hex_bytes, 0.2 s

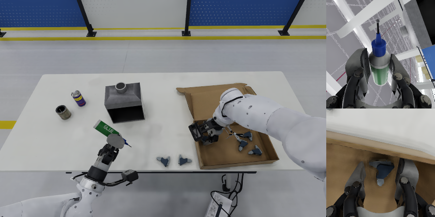R 167 744 362, -34 94 -11, -30 0 95, 54. L -174 562 280, 37 -15 92, -48 81 33, 34. Camera 774, -2 81 58, 100 2 0

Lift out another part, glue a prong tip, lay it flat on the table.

7DD8088408107ED7DD88E800800800800800800FFF
